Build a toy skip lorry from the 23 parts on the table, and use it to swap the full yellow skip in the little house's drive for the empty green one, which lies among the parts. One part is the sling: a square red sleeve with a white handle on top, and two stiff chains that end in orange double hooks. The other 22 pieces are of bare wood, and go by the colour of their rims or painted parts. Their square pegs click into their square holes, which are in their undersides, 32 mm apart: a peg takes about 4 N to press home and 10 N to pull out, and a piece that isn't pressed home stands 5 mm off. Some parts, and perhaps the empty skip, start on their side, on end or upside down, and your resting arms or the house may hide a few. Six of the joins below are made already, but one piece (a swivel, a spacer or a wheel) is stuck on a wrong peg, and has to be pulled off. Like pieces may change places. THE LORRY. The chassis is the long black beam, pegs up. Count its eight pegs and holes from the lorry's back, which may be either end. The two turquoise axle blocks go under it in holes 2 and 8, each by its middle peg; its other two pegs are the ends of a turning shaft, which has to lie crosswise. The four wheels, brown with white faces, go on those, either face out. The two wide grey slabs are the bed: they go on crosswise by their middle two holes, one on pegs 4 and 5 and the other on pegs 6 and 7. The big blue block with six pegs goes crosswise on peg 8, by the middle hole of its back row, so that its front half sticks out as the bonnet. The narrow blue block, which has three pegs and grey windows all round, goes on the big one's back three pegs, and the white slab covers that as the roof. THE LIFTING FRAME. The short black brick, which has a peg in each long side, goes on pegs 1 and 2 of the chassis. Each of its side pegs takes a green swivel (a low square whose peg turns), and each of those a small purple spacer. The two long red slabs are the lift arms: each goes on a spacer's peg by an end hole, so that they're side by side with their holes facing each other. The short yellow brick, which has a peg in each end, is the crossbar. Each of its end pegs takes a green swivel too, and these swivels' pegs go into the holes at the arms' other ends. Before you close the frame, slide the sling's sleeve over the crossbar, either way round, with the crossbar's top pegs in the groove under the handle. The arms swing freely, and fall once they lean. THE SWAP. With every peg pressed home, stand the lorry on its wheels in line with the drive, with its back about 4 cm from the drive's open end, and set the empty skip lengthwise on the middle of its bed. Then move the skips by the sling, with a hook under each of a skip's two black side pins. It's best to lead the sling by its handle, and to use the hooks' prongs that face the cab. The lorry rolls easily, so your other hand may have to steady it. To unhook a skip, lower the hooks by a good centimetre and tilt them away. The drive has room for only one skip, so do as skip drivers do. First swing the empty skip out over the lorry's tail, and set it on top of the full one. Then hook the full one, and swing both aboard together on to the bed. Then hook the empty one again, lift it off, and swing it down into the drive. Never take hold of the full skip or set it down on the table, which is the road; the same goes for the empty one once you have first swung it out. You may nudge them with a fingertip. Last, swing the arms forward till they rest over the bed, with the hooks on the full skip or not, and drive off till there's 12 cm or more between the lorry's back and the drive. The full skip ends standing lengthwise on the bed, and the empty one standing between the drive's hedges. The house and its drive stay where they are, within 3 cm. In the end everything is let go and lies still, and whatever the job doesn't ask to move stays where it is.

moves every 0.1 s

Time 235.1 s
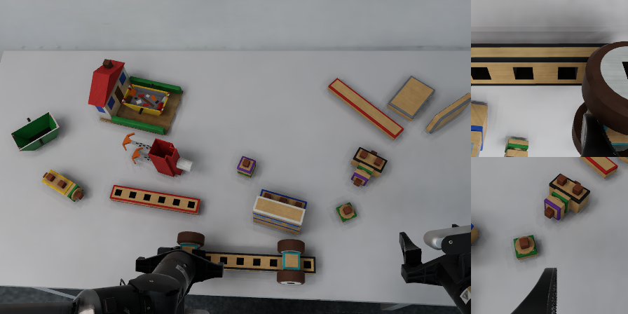C565 R569671292491563577599498512077 L469695291503588547400499508031

hold
hold
L500501498
L500501497499498499490
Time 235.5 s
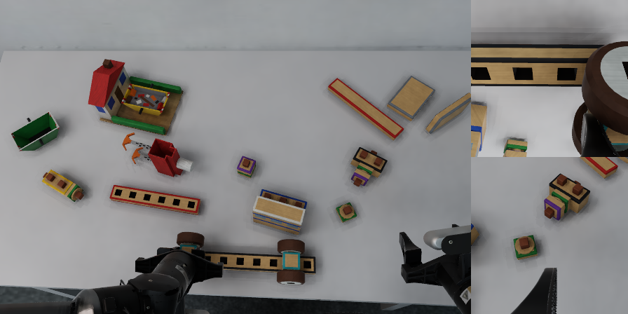C565 R569671292491563577599498512077 L468695290503588547400499507031

L500501498
hold
hold
hold
L500502499
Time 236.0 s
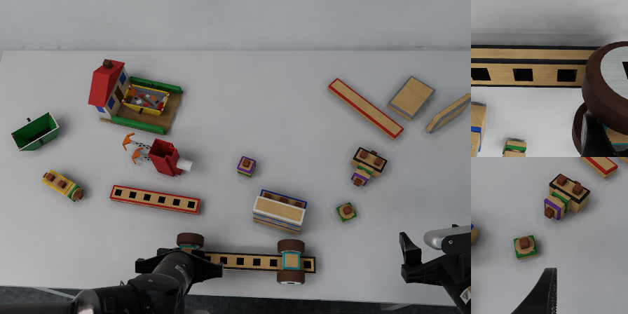C565 R569671292491563577599498512077 L468695290503589546400500506031

L499504499
L499505500
L499506500
L499505500
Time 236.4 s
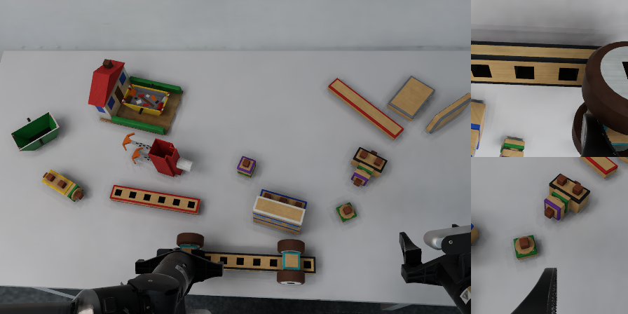C565 R569671292491563577599498512077 L469695290503588547400501504031

L498505499
L497505499
L497505499
L497505499
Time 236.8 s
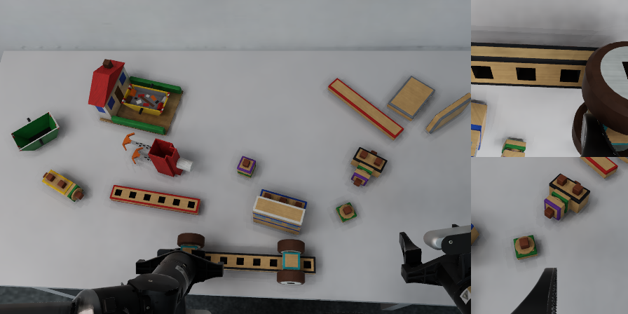C565 R569671292491563577599498512077 L469696290503589546400501505031

L498504500
L499503500
L499502500
L499502499
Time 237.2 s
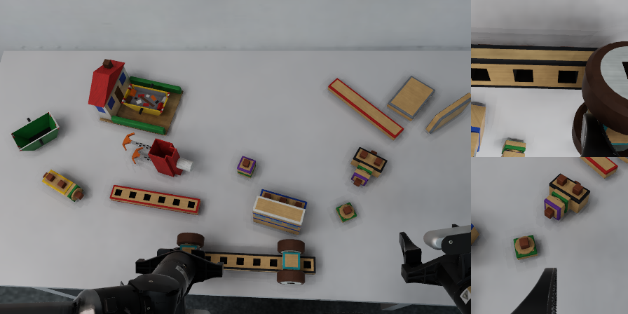C565 R569671292491563577599498512077 L468696290503588547400500506031

L498502499
L498500499
L499497499
L499497499
L500498499
L499497499
L499497499501500500490
L499497500
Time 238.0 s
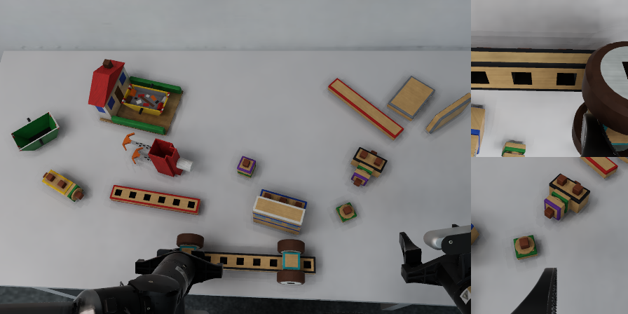C565 R569671292491563577599498512077 L468696290503588547400500506031

L499497500
L499497501
L499497501
L500497500
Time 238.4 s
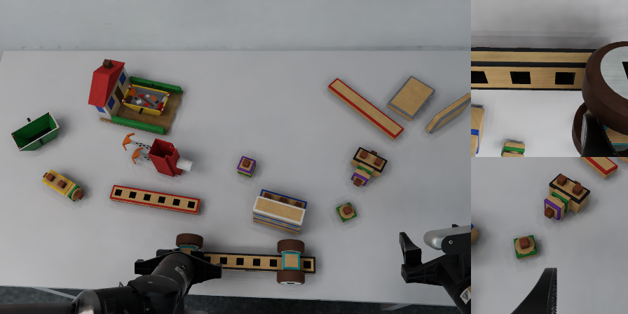C565 R569671292491563577599498512077 L468696290502588547400499506031

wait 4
L502499501
L503498501
L503498501
L503499501
L502499501
L502499501
L502499501
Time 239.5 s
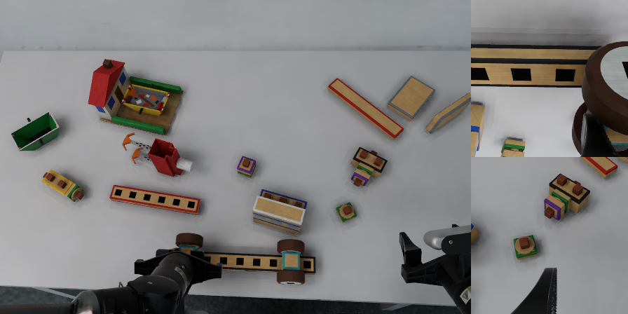C565 R569671292492563577599498512077 L468695290503588547400500506031

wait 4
L499501499
L498502499499500501490
L498502500
hold
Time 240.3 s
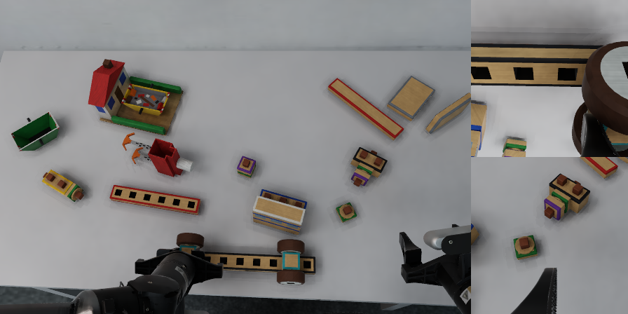C565 R569671292492563577599498512077 L468695290503588547400500506031

hold
hold
hold
L500503500
L500504500
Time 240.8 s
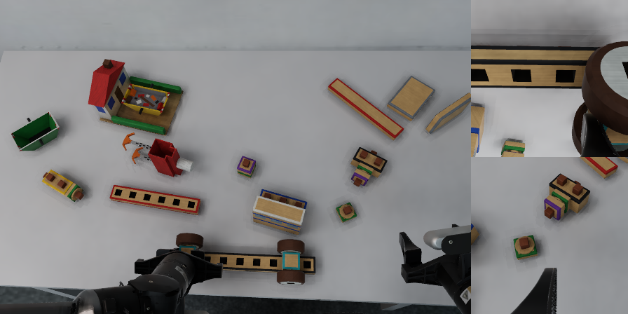C565 R569671292492563577599498512077 L468696290502588547400499506031

L500504500
L500504500
L500504500
L500503500
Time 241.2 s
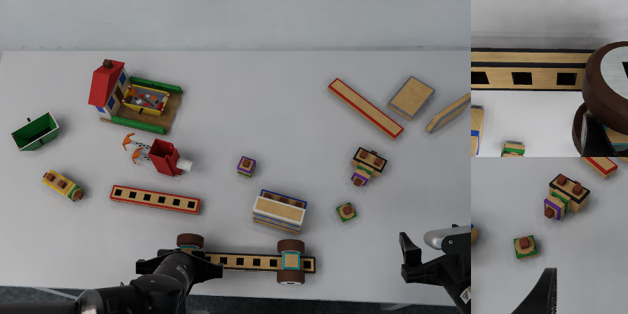C565 R569671292492563577599498512077 L468696290502589546400499506031

L499503500
L499503500
L499503500
L499502500
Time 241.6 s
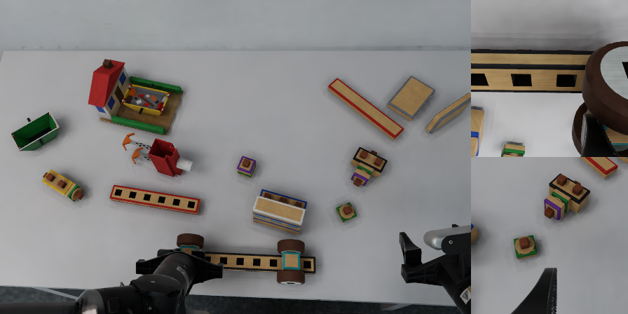C565 R569671292492563577599498512077 L468697290502588547400499506031

hold
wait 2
L500502500
L500504500
L500503500
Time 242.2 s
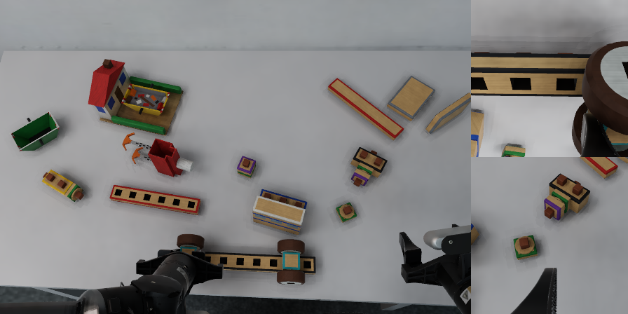C565 R569671292492563577599498512077 L468697290502588547400499506031

hold
hold
L499501499
L498501499
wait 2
L498503499
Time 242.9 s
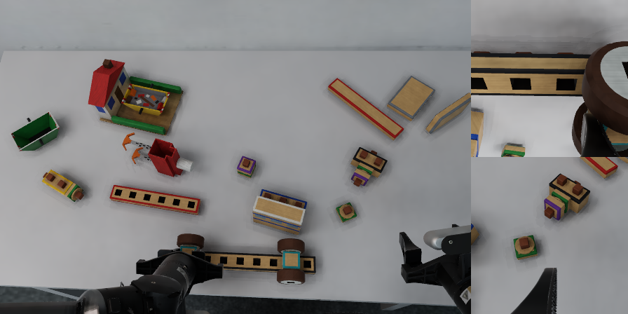C565 R569671292492563577599498512077 L468697290502588547400499506031

L497505498
L496507498499500502490
L495508497
L495508497498499503490
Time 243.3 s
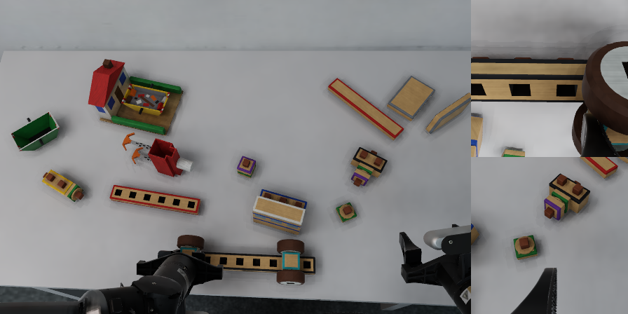C565 R569671292492563577599498512077 L468699290503588547400499506031

L494508497498499503490
L493510496498499503490
L493511496498499503490
L492510496498499503490
L493509496498499503490
L494508497498499502490
L494508497498499502490
L493508497498499503490
L494508497498499503490
L494508497498499503490
L493509496498499503490
L492509496498499503490
L496496498499500501490
L500482500500500500490
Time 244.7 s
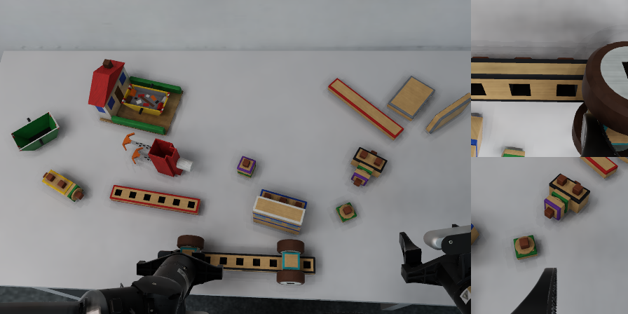C565 R569671292492563577599498512077 L468699290502589546400499506031

R498486497504500501500 L502472494500503495490
R496473494508499503500 L507461489500506488490
R493461489511498505500 L512455485499507480490
R491456485512497506500 L514453482498507476490
